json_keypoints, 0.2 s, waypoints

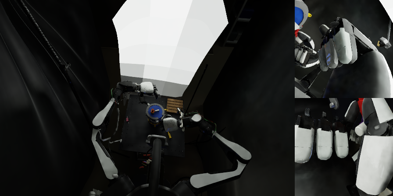R 404 -74 137, 15 6 -99, 33 -94 -1, 10, tips 39 90 66, 41 54 70, 22 74 4, 36 74 -10, 49 73 -28. L 531 54 205, -40 -45 -80, 51 -83 21, 64, tips 22 -115 86, 21 -25 88, 23 -73 23, 40 -70 13, 57 -68 2. Camera -108 38 1168, 56 4 -83, 11 -99 3
{"right": {"points": [386.1, -81.5, 255.5, 398.9, -60.2, 137.2, 409.0, -88.6, 137.0], "thumb": [38.8, 89.8, 65.8], "index": [40.7, 53.7, 70.4], "middle": [22.2, 74.1, 4.0], "ring": [36.3, 73.5, -10.5], "little": [48.7, 72.9, -27.9]}, "left": {"points": [578.4, 107.0, 301.1, 552.4, 18.4, 213.6, 509.3, 88.7, 195.9], "thumb": [22.2, -115.5, 86.1], "index": [21.1, -25.3, 88.5], "middle": [23.3, -72.7, 22.8], "ring": [39.5, -70.1, 12.5], "little": [56.7, -67.6, 2.0]}}

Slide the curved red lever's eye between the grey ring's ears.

{"right": {"points": [385.5, -78.2, 256.2, 400.3, -60.8, 138.0, 407.2, -79.6, 137.8], "thumb": [38.8, 89.9, 65.8], "index": [40.7, 53.6, 70.4]}, "left": {"points": [577.2, 107.5, 301.2, 553.8, 16.0, 214.5, 507.1, 90.9, 195.1], "thumb": [22.3, -114.6, 86.1], "index": [21.3, -26.2, 88.4]}}
